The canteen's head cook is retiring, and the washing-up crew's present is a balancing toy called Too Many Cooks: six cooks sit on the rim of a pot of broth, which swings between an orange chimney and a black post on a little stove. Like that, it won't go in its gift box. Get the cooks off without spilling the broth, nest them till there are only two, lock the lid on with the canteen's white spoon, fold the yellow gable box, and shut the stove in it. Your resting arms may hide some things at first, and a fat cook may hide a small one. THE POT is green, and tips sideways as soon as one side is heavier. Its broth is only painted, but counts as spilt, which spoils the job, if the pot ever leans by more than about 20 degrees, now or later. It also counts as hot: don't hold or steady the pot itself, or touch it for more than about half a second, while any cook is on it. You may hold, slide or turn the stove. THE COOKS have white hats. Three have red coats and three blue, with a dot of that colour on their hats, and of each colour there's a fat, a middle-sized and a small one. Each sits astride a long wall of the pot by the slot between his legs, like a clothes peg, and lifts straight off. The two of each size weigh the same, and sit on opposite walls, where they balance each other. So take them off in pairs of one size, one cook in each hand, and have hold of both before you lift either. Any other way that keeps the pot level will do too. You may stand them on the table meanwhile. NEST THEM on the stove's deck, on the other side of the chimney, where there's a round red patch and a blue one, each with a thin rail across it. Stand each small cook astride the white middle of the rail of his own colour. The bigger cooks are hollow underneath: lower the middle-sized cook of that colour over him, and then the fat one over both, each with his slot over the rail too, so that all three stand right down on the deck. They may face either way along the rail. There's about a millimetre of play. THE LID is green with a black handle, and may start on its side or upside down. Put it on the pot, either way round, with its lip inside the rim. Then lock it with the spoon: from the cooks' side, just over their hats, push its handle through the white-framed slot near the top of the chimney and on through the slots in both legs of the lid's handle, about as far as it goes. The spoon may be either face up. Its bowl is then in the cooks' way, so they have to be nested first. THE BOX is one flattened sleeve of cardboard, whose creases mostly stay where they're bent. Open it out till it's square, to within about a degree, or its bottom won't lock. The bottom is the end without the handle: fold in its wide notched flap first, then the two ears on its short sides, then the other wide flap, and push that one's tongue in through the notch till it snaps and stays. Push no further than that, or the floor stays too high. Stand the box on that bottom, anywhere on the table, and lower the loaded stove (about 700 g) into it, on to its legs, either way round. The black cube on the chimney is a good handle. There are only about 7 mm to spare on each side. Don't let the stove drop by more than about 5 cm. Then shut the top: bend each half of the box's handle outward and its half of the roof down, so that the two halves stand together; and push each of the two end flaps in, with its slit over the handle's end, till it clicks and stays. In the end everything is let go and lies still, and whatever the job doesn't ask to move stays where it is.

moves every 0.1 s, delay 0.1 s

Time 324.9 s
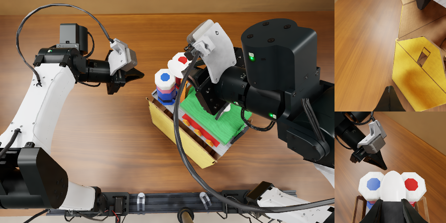C573 R511599300442560555568499573020 L484643321585549517521497402000

R504500498
R503501497
R504499497
R504495497502501502490
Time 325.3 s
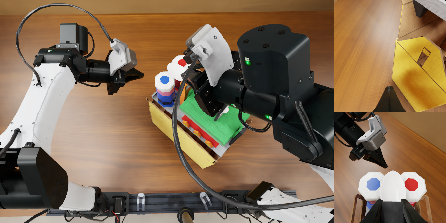C573 R511602300442560555568499573020 L484643321585549517521497402000

R504493498502501502490
R504491498502501503490
R504492498502501502490
R504492498502501502490
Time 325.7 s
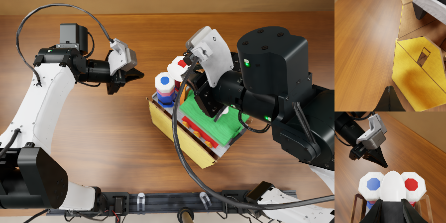C573 R511602300442560555568499573020 L484643321585549516521497402000

R504493498
R503495500
R502498501
R501500502
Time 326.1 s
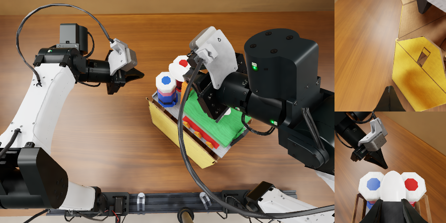C573 R512600299441558556568499573020 L484643321585549516521497402000

R501500502
hold
R500502502
R500504502
R499511502
R500517501499501500490
R501522500
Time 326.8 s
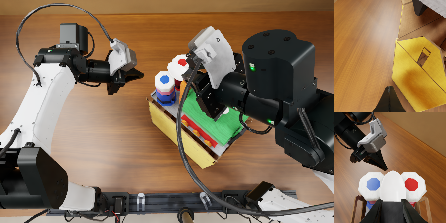C573 R511603300441557556568499573020 L484643321585549516521497402000

R501523500
R501526500
R502529499
R502536498
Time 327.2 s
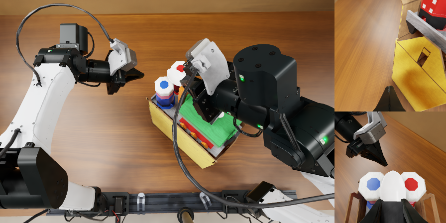C573 R510611300440557557568499573020 L484643321585549516521497402000

R502541498
R502530499
R502531499
R502532499
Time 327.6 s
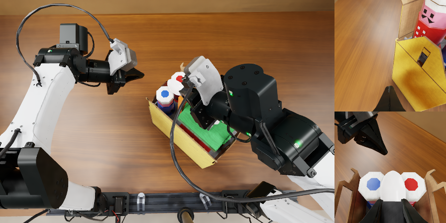C573 R511623300441558556568499573020 L484643321585549516521497402000

R502526499
R503533498
R502536499
R502528499
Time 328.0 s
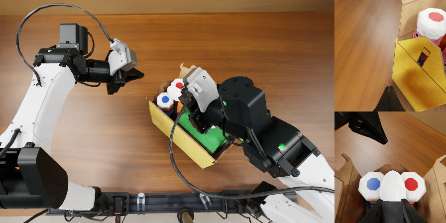C573 R511634300440557557568499573020 L484643321585549516521497402000

R503533498
R502535499
R502527500
R502529499
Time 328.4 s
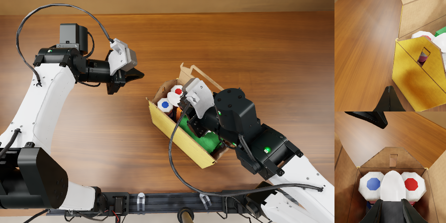C573 R511645299441557557568499573020 L484643321585549516521497402000

R501526500498501499490
R501524500
R501520500
R501519500
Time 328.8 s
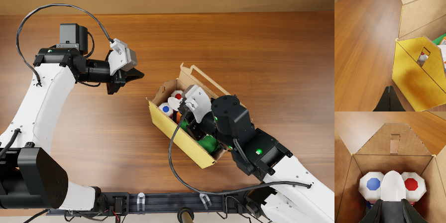C573 R511652299441557557569499573020 L484643321585549516521497402000

R501517501
R501517501
R501516501498501498490
R501515501498501498490
